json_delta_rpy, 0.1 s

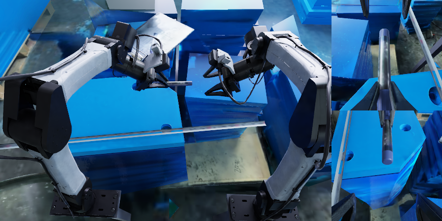R 350 -106 337, -3 81 -59, 100 3 -1, 70. L 349 35 338, 1 -80 -60, -100 -3 3, 14. Camera -72 8 888, 50 3 -87, 4 -100 -2

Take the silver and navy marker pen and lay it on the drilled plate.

{"right": {"position": {"x": -0.4, "y": 6.0, "z": -1.1}, "grip": 0.72}, "left": {"grip": 0.00}}
